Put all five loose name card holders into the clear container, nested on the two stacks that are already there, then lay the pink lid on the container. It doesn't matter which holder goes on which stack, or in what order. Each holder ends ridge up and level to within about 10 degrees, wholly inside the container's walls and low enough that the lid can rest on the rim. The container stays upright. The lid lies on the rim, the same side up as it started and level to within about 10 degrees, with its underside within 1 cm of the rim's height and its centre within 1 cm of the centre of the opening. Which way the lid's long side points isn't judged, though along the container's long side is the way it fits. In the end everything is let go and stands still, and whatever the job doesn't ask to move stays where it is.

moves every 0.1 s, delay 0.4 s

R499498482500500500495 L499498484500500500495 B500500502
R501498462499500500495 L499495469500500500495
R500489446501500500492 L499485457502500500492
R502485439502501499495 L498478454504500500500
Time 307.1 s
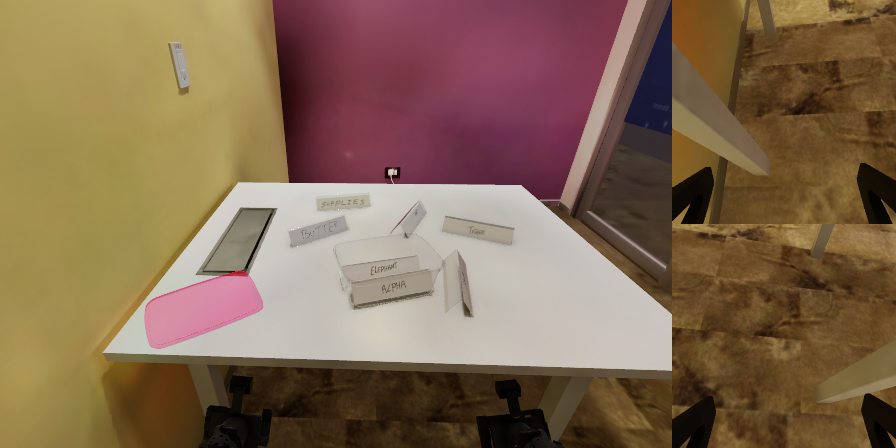C529 R593690363509563577599484502089e583658211 L447689365496561579599511497089e453658212 E500529

R502470458505501499500 L499467469507500500500
R500457479508500499500 L500462485508500500500
R501461495508500500500 L500468497507500500500
R503469500507501500500 L499475500506500500500
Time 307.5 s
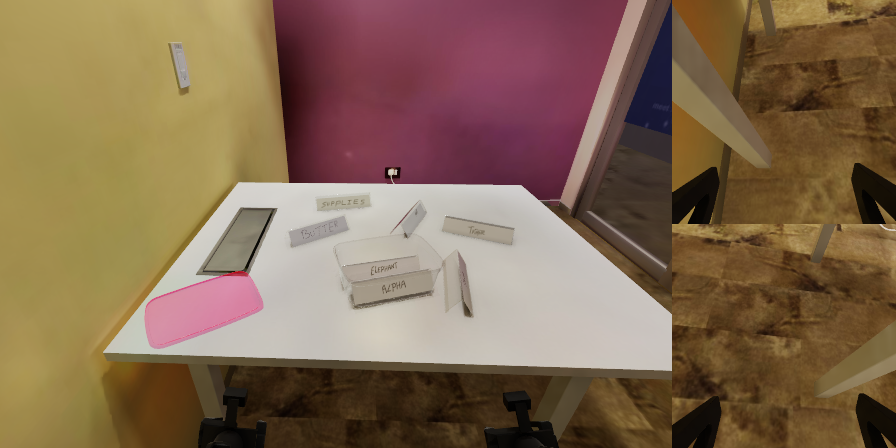C529 R592684348509561579599483502080e583657199 L447682352496558581599511497080e452657201 E500529

R503488499 L499488500503500500500
R502500498 L500499498
R502504498 L500502499
R502504498
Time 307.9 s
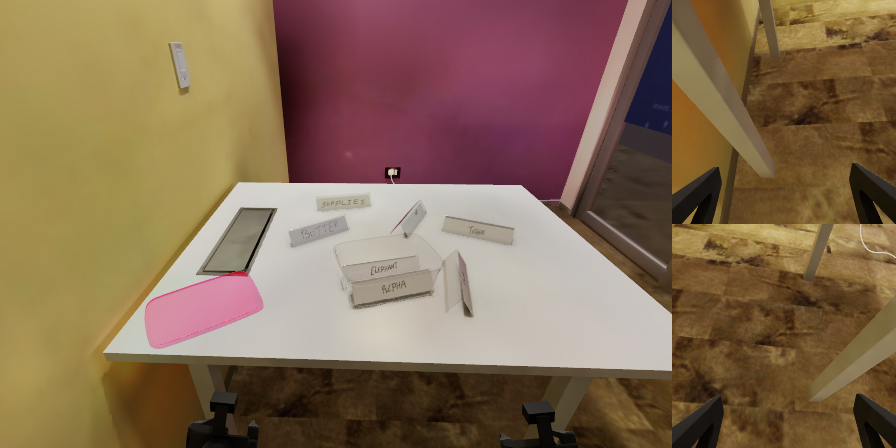C529 R592669343509553585598483500080e583655189 L447670349496551586599512498080e452657194 E500529

R502504498
R502504498
R502504498
R502503499
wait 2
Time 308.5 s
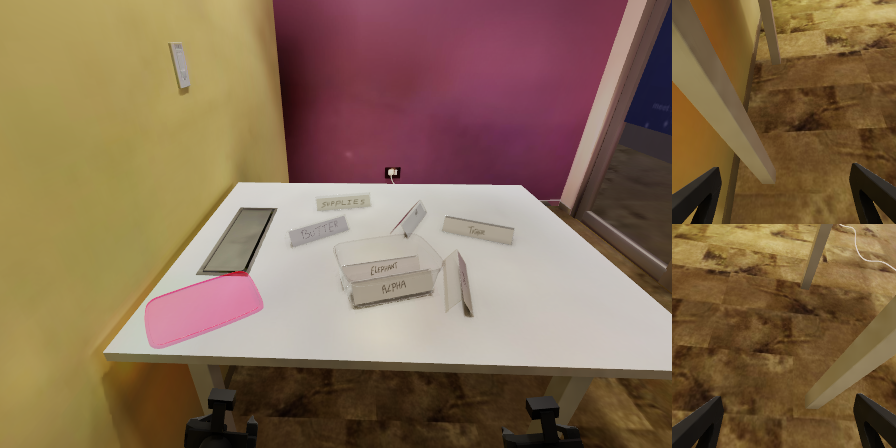C529 R592667343509551586599483499080e583655189 L447668349496549587599512498080e452657193 E500529

hold
hold
R500493500e501493500 L500493500e500493499
R500486500e501486500 L500486500e500486499
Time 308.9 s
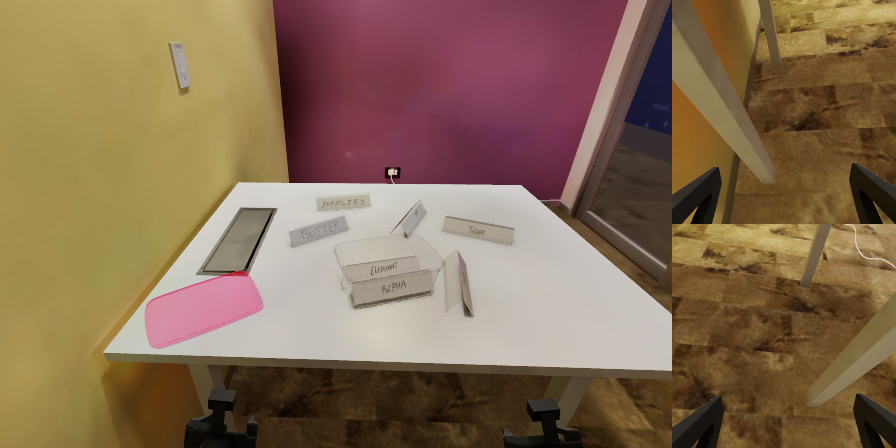C529 R592667343510551585599483499080e583654189 L447668348496549587599512498080e452655193 E500529

R500479500e501480500 L500479500e500480499
R500477500e501478500 L500477500e500478500
R499477500e501477500 L500477500e500477500
R500477500e501477500 L500477500e500477500
R499476500e501477500 L500477500e500477500
R499476500e501477500 L500477500e500477500
R499476500e500477500 L500477500e500477500
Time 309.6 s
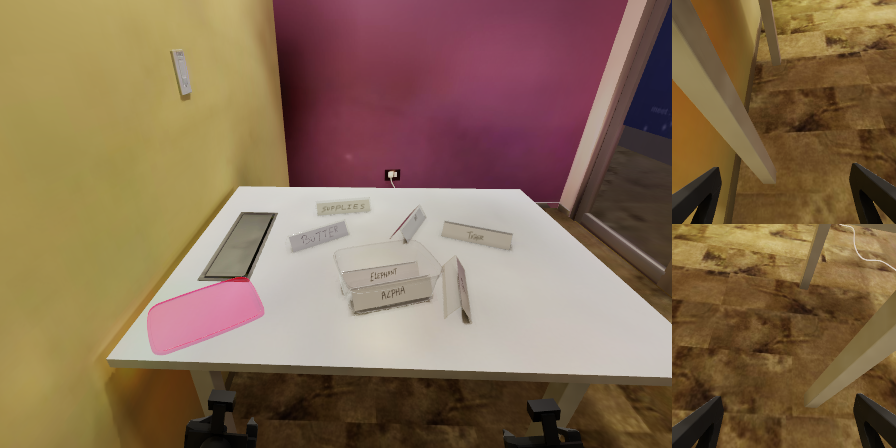C529 R591665343511551585599483498080e580653189 L445667350497550587599512497080e449654195 E500529

R499477500e500477500 L500477500e500477500
R499477500e501477500 L500477500e500477500
R500477500e501477500 L500477500e500477500
R500477500e501477500 L500477500e500477500
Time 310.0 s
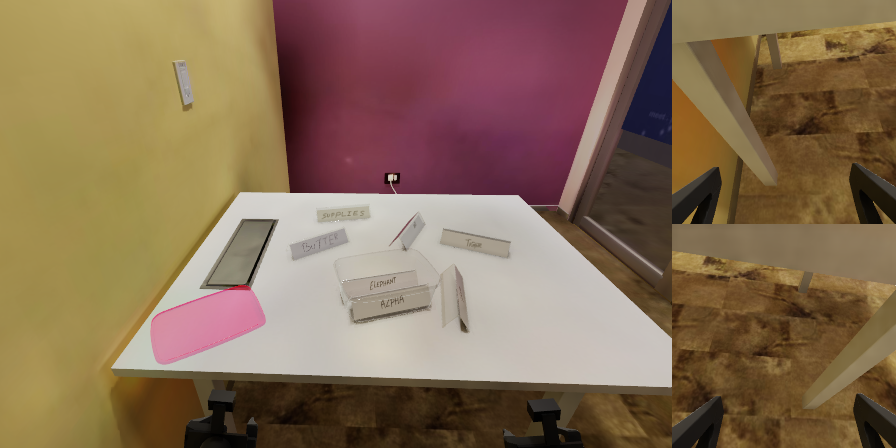C529 R591667344510551585599483498080e581654190 L445668350496550587599512498080e450656195 E500529

R499477500e500477500 L500477500e500477500
R499476500e500477500 L500477500e500477500
R499476500e501477500 L500477500e500477500
R500476500e501477500 L500477500e500477500
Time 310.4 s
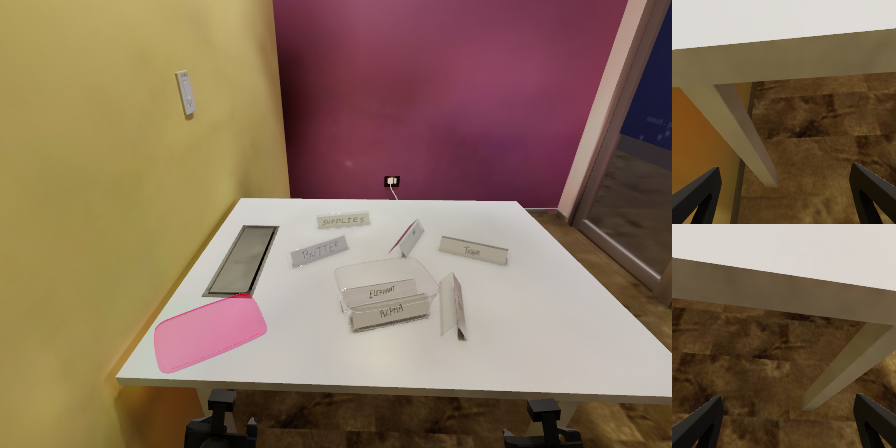C529 R595663343511551585599483497080e583651189 L449665351497550587599512497080e453652196 E500529

R499476500e501477500 L500477500e500477500
R499477500e501477500 L500477500e500477500
R499477500e501477500 L500477500e500477500
R500477500e500477500 L500477500e500477500
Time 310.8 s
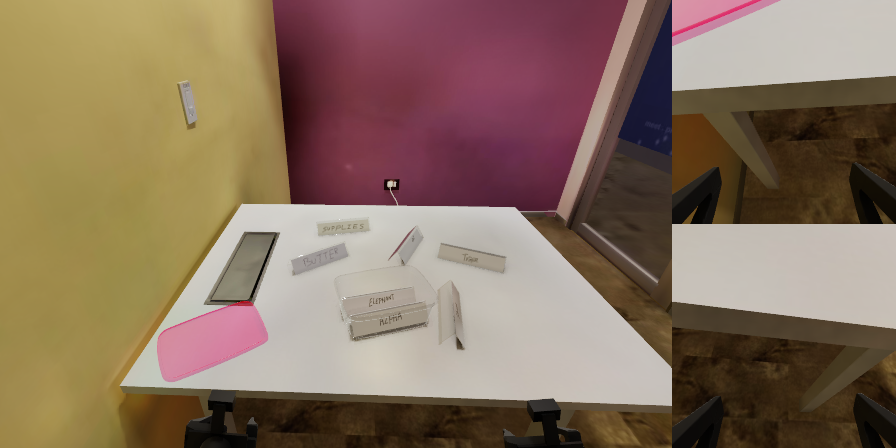C529 R591668348511551585599483498080e580656194 L445670354496550587599512497080e449657199 E500529

R500477500e500477500 L500477500e500477500
R499476500e501477500 L500477500e500477500
R500476500e501477500 L500477500e500477500
R499476500e501477500 L500477500e500477500
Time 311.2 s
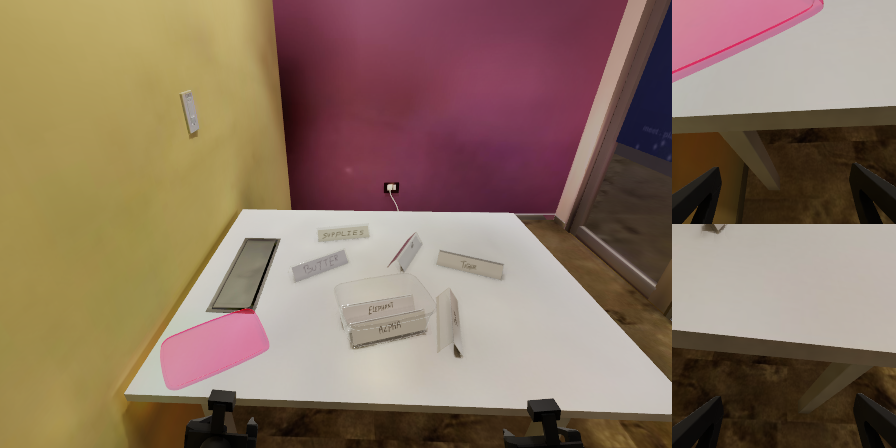C529 R591664342512551585599483496080e578652189 L445666352498550587599512496080e447653197 E500529

R499477500e500477500 L500476500e500477500
R499477500e501477500 L500476500e500477500
R499477500e501477500 L500477500e500477500
R500476500e501477500 L500477500e500477500
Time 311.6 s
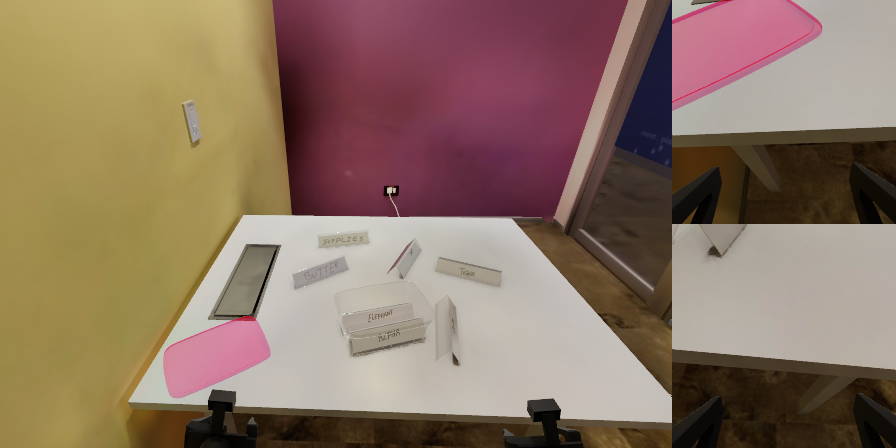C529 R591663343511551585599483497080e580650190 L446664351497550587599512497080e449652196 E500529

R500477500e500477500 L500477500e500477500
R499477500e500477500 L500477500e500477500
R499477500e501477500 L500477500e500477500
R500476500e501477500 L500477500e500477500
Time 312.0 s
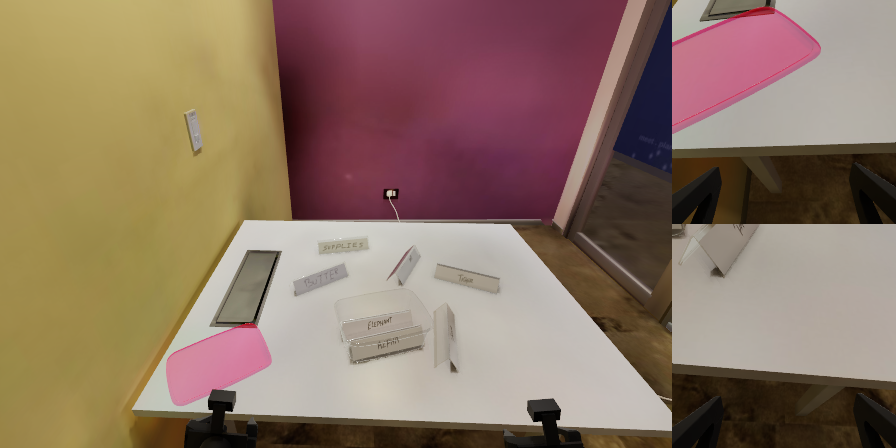C529 R589668342511551585599483497080e578655188 L444669349497549587599512497080e447656194 E500529

R500476500e501477500 L500477500e500477500
R499477500e500477500 L500477500e500477500
R499477500e500477500 L500477500e500477500
R499476500e501477500 L500477500e500477500
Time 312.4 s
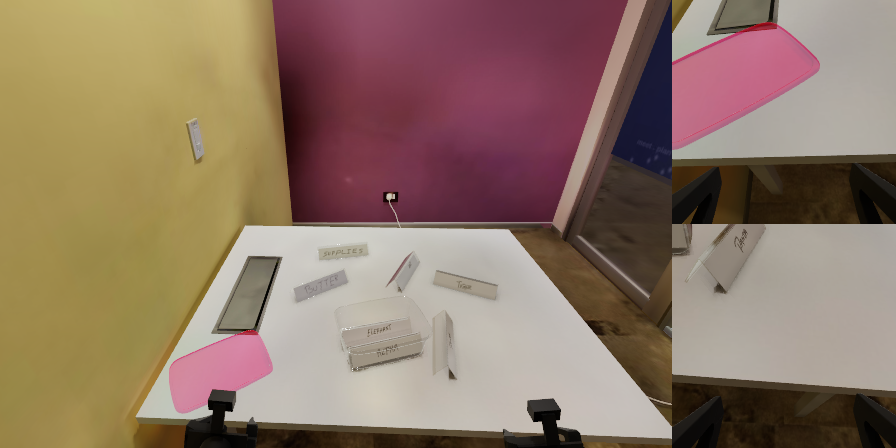C529 R593667343511551585599483498080e582655189 L448669350497549587599512497080e452656195 E500529

R500476500e501477500 L500477500e500477500
R500477500e501477500 L500477500e500477500
R499477500e500477500 L500477500e500477500
R499476500e501477500 L500477500e500477500
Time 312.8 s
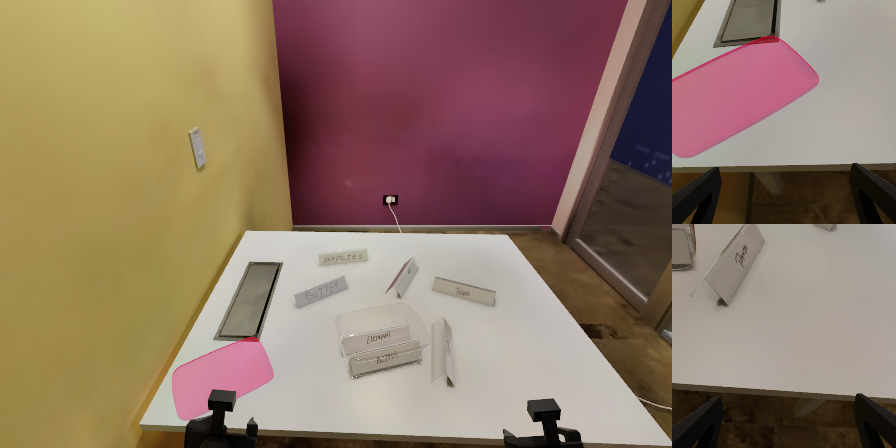C529 R589664342512551585599483496080e575652189 L443665352498549587599512495080e444653197 E500529

R499476500e501477500 L500477500e500477500
R500477500e501477500 L500477500e500477500
R500477500e500477500 L500477500e500477500
R499477500e500477500 L500477500e500476500
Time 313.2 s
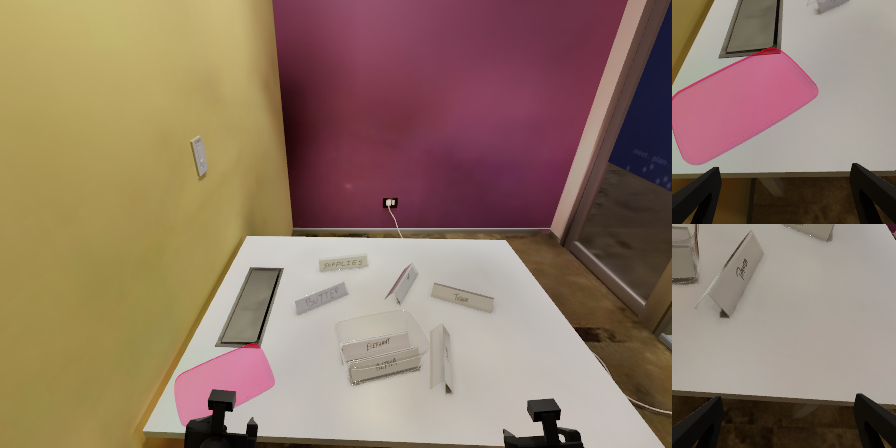C529 R590665341511551585599483497080e578653187 L444667349497549587599512496080e447654194 E500529

R499476500e501477500 L500477500e500477500
R500476500e501477500 L500477500e500477500
R500480500e501480500 L500480500e500480500
R499487500e500487500 L500487500e500487500
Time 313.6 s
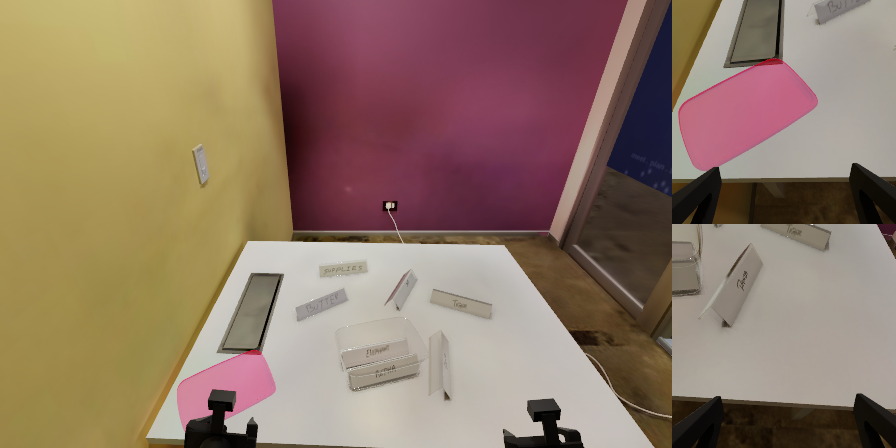C529 R596664345510551585599483498080e585652191 L450665351496549587599512498080e454653196 E500529

R499493500e501493500 L500493500e500493500
R499496500e501497500 L500497500e500497500
R499497500e501498500 Le500498500
R500498500e500498500 Le500498500
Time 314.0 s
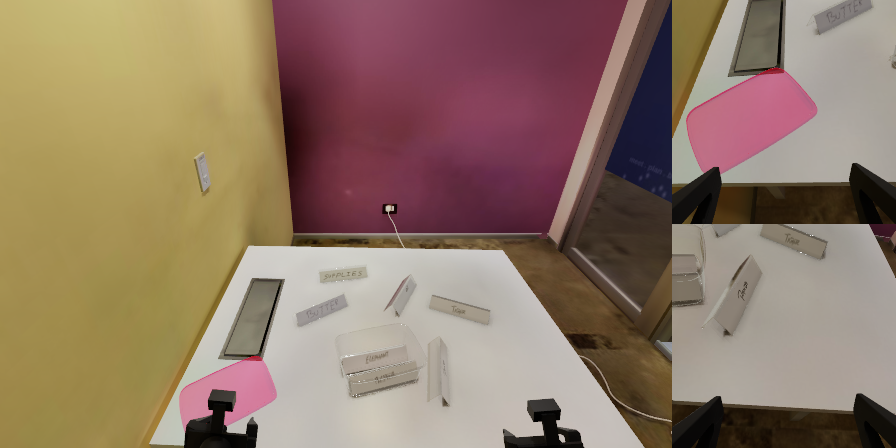C529 R591669345511551585599483498080e580658191 L445670352497549587599512497080e449659197 E500529

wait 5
E500645
E500645
E500603
E500529
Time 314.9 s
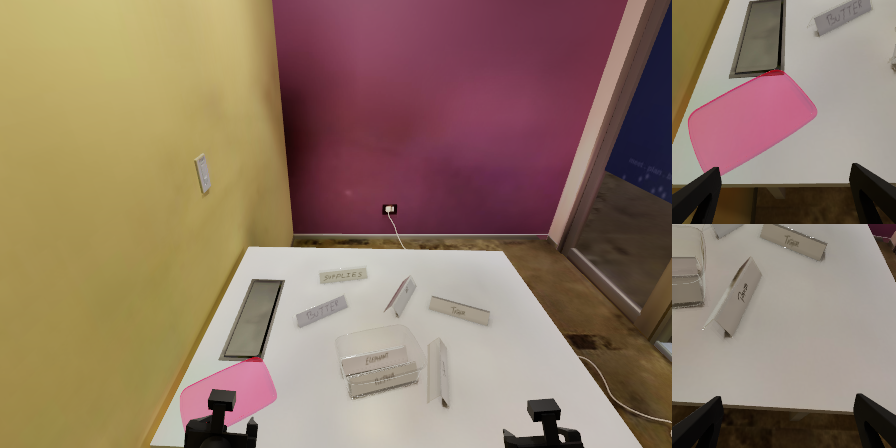C529 R587668344511551585599483498080e576655190 L442669351497549587599512497080e446656196 E500536

hold
hold
B504498500
B509496499
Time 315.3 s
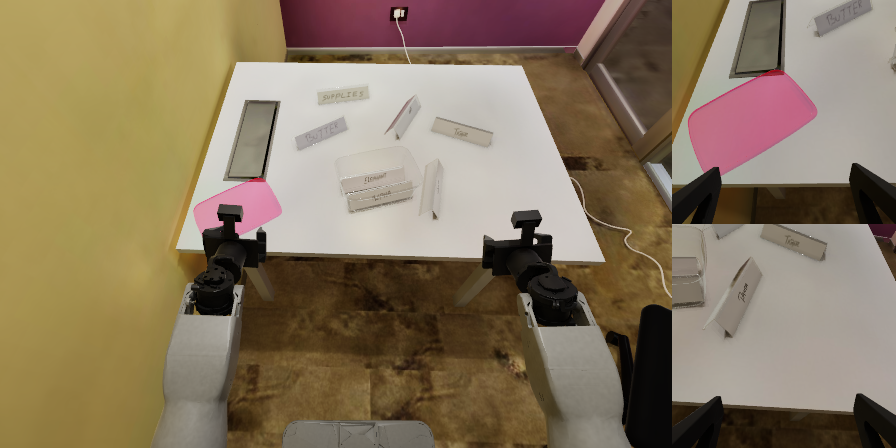C559 R594659341510551585599483498080e584647187 L448660347496549587599512498080e453648192 E500558

B514495499
B517493499
B518493500
B519492500
B519492499
B519492499
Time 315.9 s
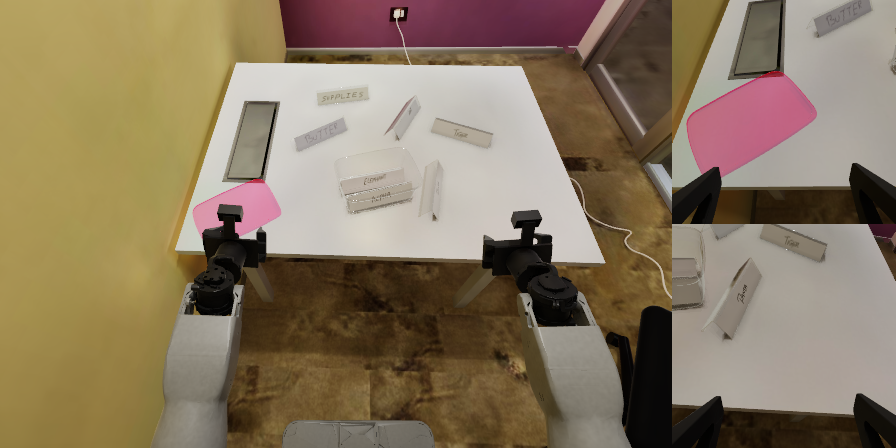C558 R595661341510551585599483498080e585649187 L449662347496549587599512498080e454650192 E500558

B519492499
B519492500
B519492500
B519492499
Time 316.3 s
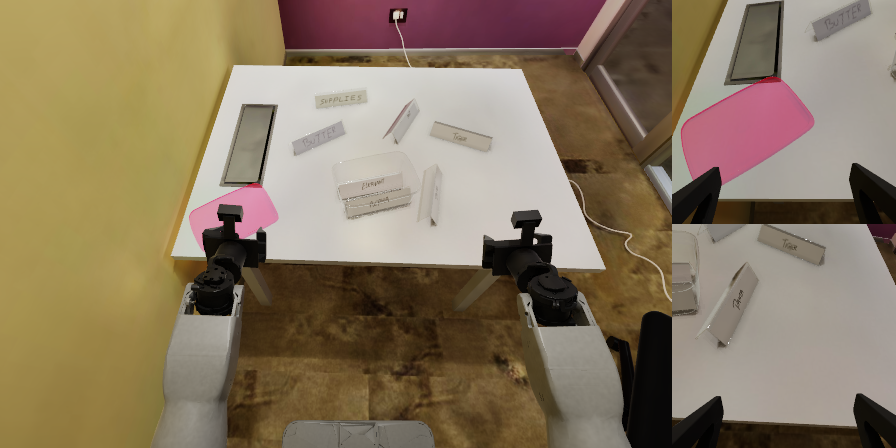C558 R591661341510551585599483498080e581649188 L445662348496549587599512498080e450650193 E500558

B519493499
B518493499
B518493500
B518492500
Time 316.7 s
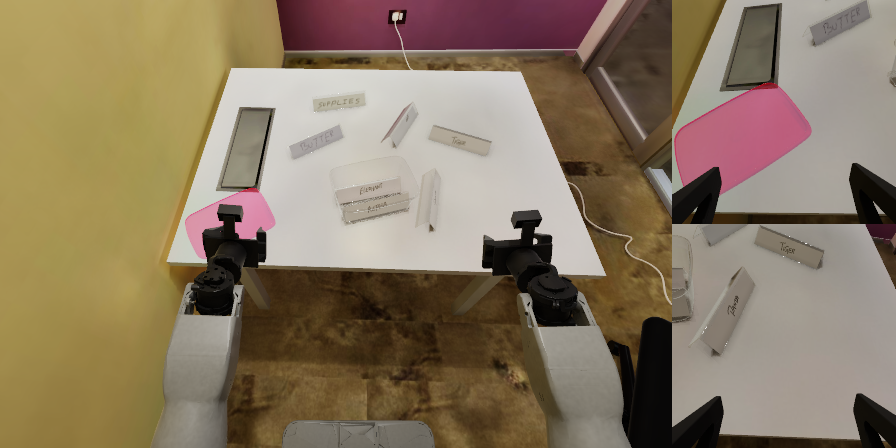C558 R592663339511551585599483497080e581651185 L447664346497549587599512497080e450652191 E500558

B519492499
B519492499
B519492499
B519492499
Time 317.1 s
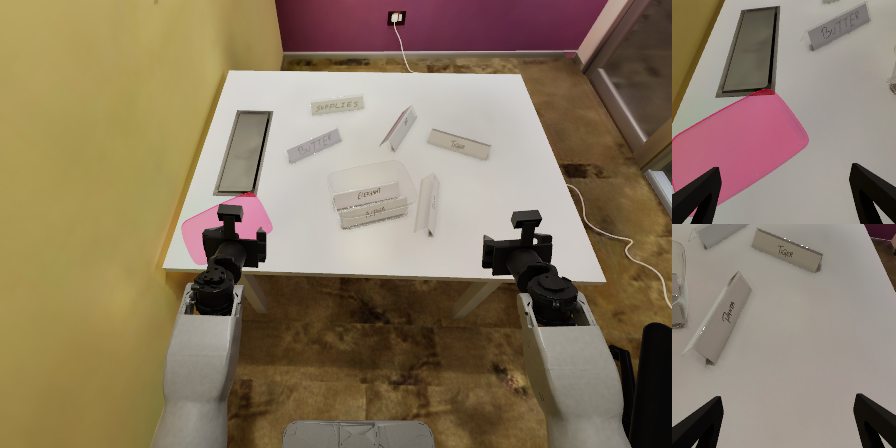C558 R591659344510551585599483499080e581647190 L445660350496549587599512498080e450648195 E500558

B519492499
B519492499
B519492499
B519493499
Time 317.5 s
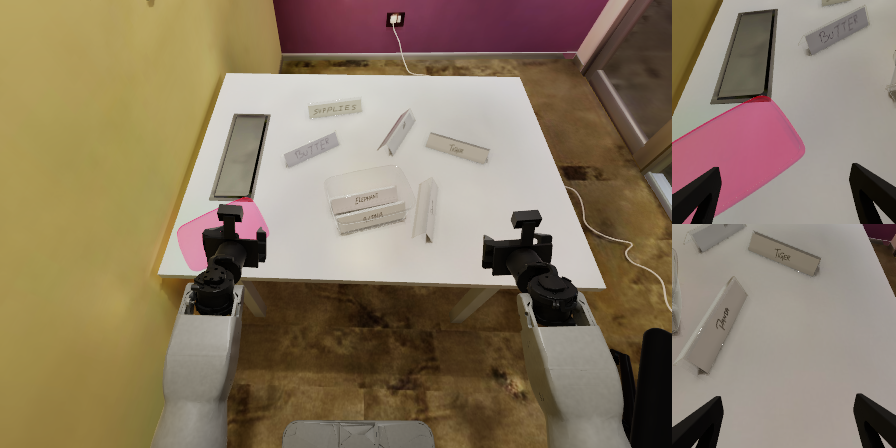C559 R595661342510551585599483499080e586649188 L450662348496549587599512498080e455650192 E500558

B519493499
B519493499
B518492499
B518492499
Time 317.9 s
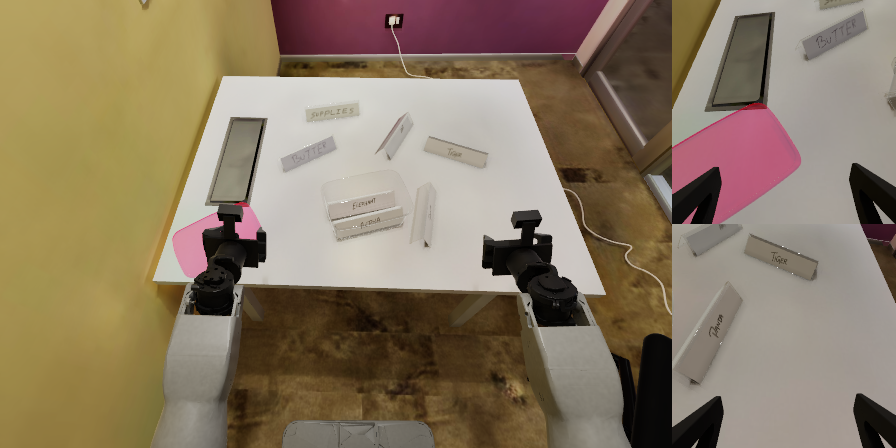C559 R591661340510551585599483498080e580648186 L446662346497549587599512497080e450650191 E500558

B518492499
B519492499
B519492499
B519492499
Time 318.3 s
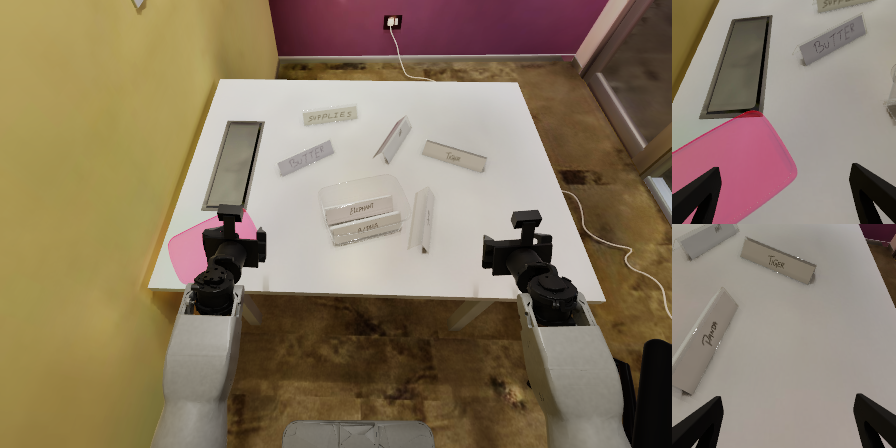C559 R591661337510551585599483498080e580649184 L445662344496549587599512498080e450650188 E500558

B519492500
B519493499
B519493499
B519493499
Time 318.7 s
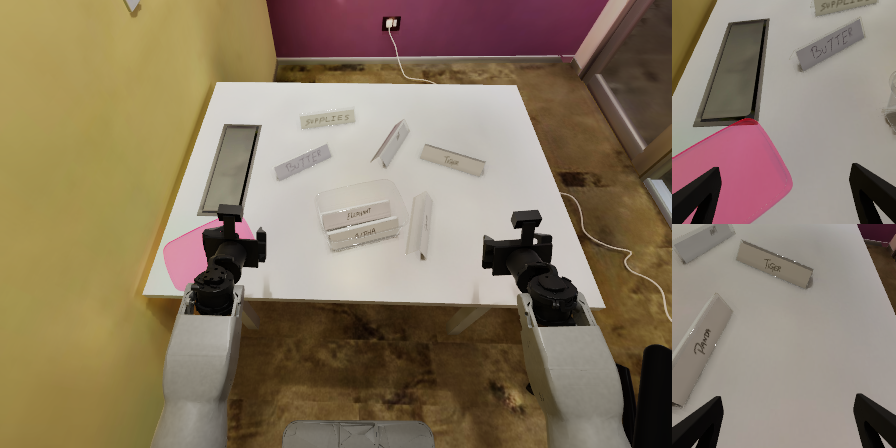C559 R592658340511551585599483497080e581646186 L447659347497549587599512497080e450647192 E500558

B519492499
B519492499
B519492499
B518492499
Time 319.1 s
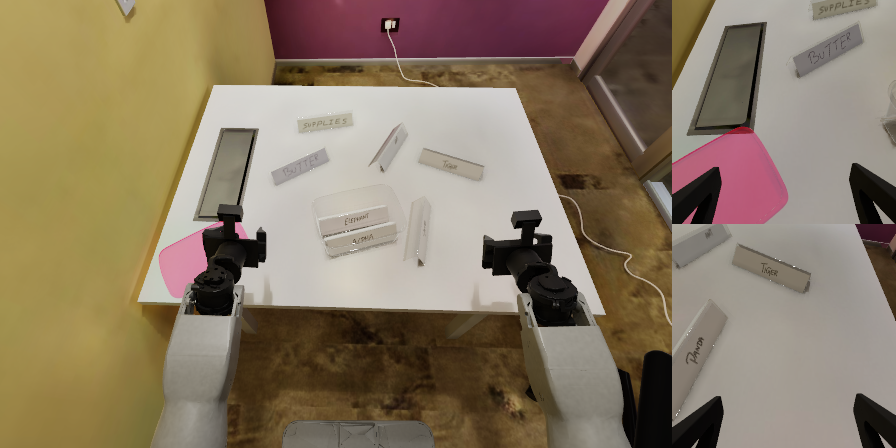C558 R591659344510551585599483499080e582647190 L445660349496549587599512498080e451648194 E500558

B518492499
B518492499
B519492499
B519492499
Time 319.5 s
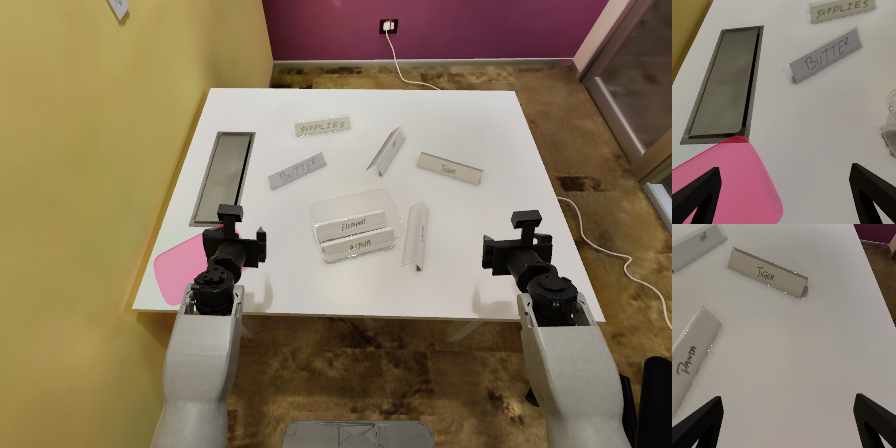C558 R589659338511551585599483498080e578647185 L443660345497549587599512497080e447648190 E500558

B519493499
B519493499
B519493500
B519492500
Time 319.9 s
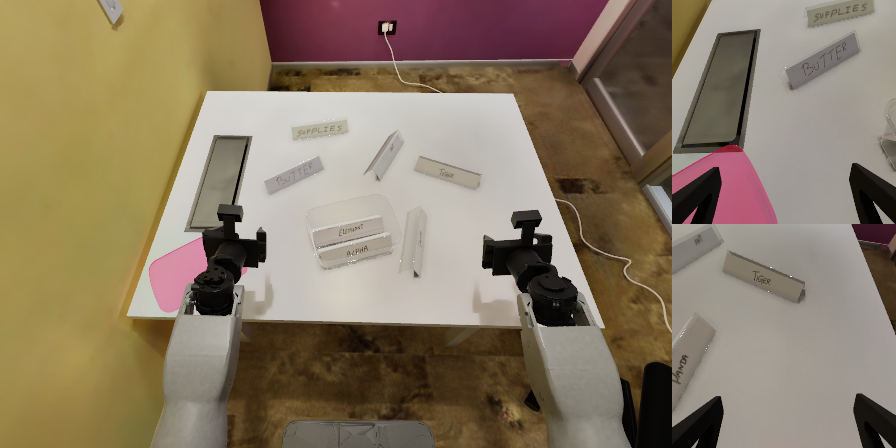C559 R596662339510551585599483498080e586650186 L450663346496549587599512498080e455651191 E500558

B519492499
B519492499
B519492499
B518492499
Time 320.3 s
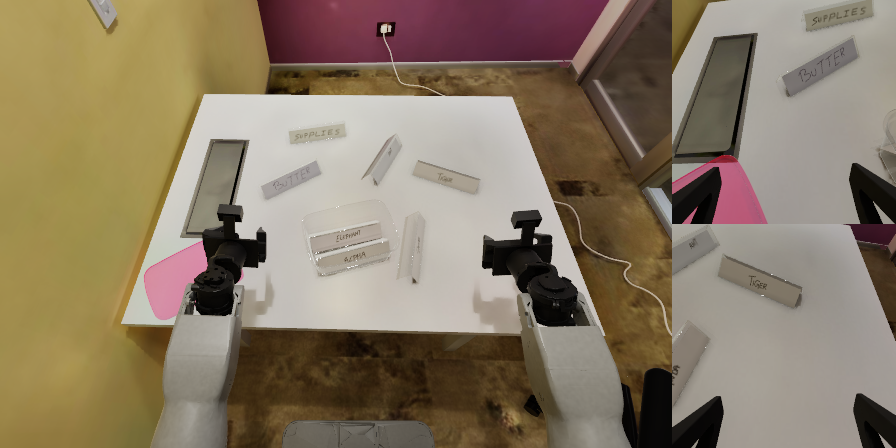C558 R592659336511551585599483498080e581647183 L447660344497549587599512497080e451648189 E500558

B518492499
B518492499
B519493499
B519493499
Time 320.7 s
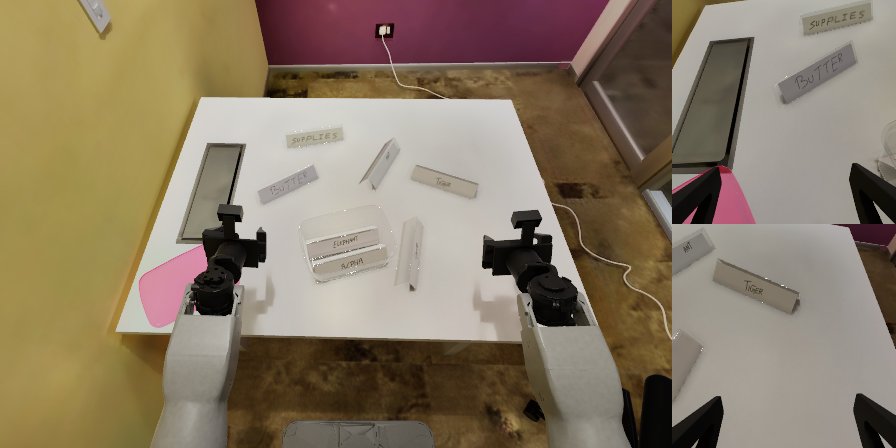C558 R591663340510551585599483499080e582650187 L445664346496549587599512498080e451651191 E500558

B519493499
B519492499
B519492499
B519492499
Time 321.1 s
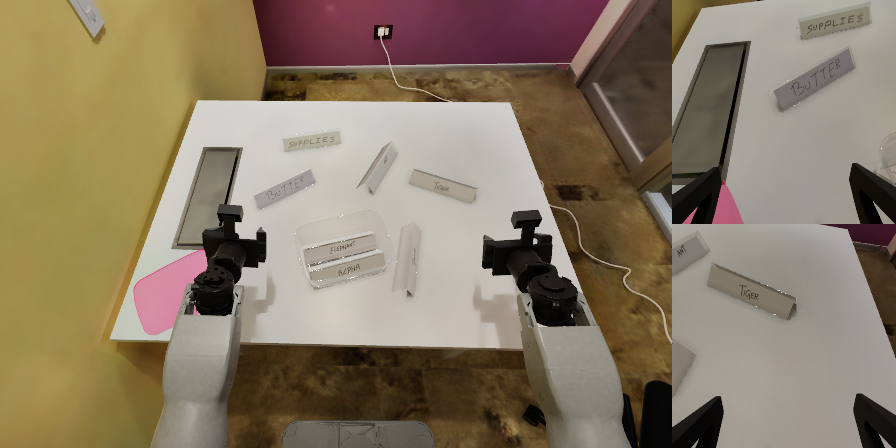C558 R587658338511551585599483497080e575645185 L441659347497549587599512497080e444647191 E500558

B519492500
B519492499
B519492499
B519492499
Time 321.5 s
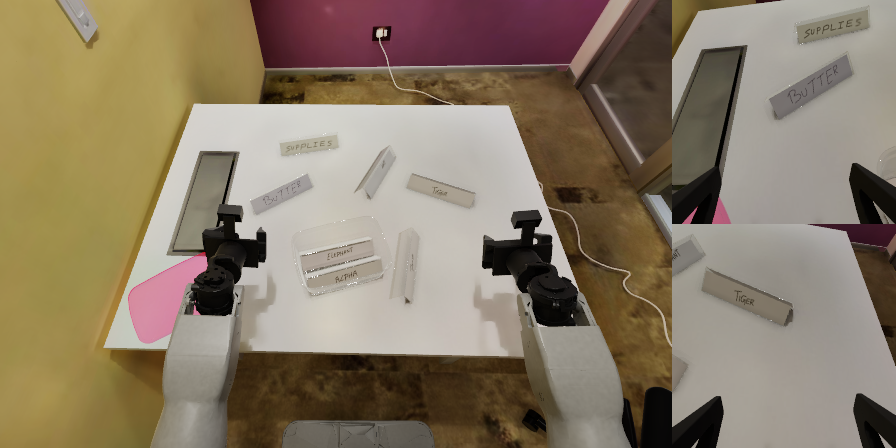C559 R590661342509551585599483499080e582649188 L444662347495549587599512499080e451650192 E500558

B519492499
B518492499
B518493499
B518493499
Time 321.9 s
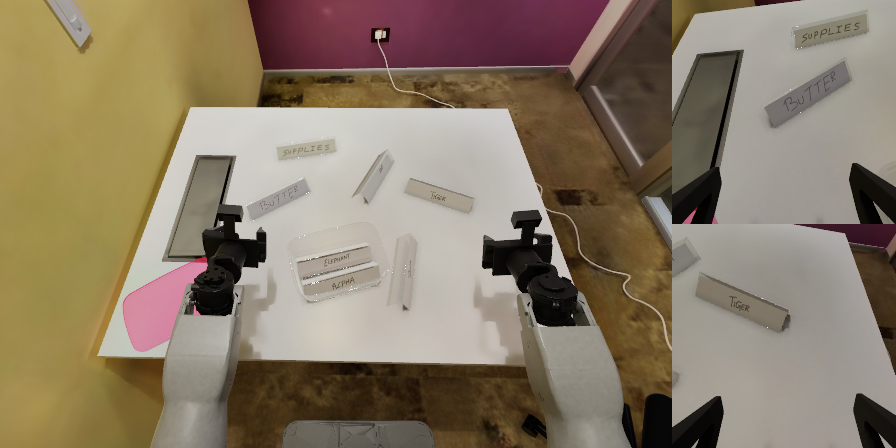C558 R595661340510551585599483498080e585648187 L450662347496549587599512498080e454649192 E500558

B519493499
B519492499
B519492499
B519492499
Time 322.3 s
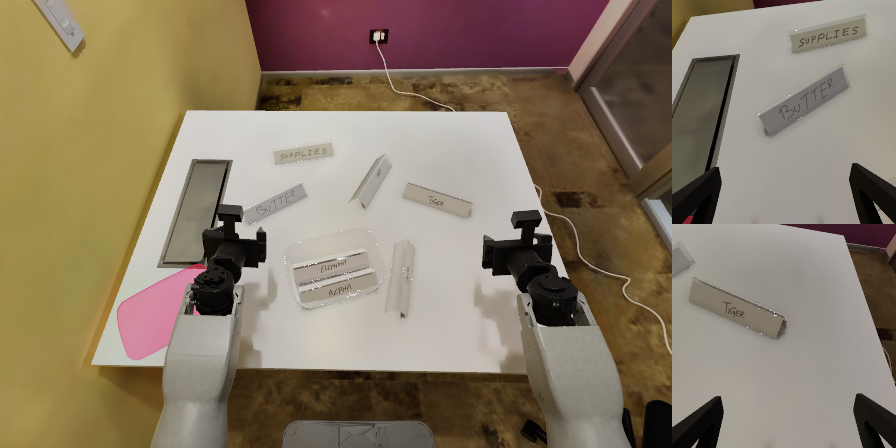C558 R592660339510551585599483498080e581648185 L446661346496549587599512497080e451649191 E500558

B519492499
B519492500
B519492499
B519492499
